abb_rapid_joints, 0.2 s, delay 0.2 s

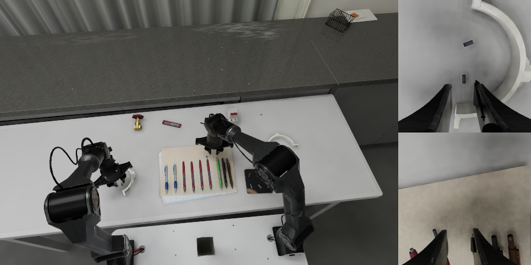R joints 33 117 -86 -2 62 46, 344 -67 43, -1 0 -100, -19 -98 0, 19. L joints 6 94 -49 -3 48 -23, 249 313 40, 0 0 -100, 51 -86 0, 21. Camera -109 9 942, 52 -2 -85, -8 -100 -2
T_ROB_R: MoveAbsJ [33.3,117.3,-85.7,-1.6,62.0,46.3], vmax, fine, tool0;
T_ROB_R: g_MoveTo 19.5;
T_ROB_L: MoveAbsJ [6.5,93.5,-49.1,-2.8,48.2,-22.8], vmax, fine, tool0;
T_ROB_L: g_MoveTo 21.3;

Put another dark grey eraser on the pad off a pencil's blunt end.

T_ROB_R: MoveAbsJ [26.0,111.7,-78.1,-2.0,60.5,56.2], vmax, fine, tool0;
T_ROB_L: g_MoveTo 22.4;
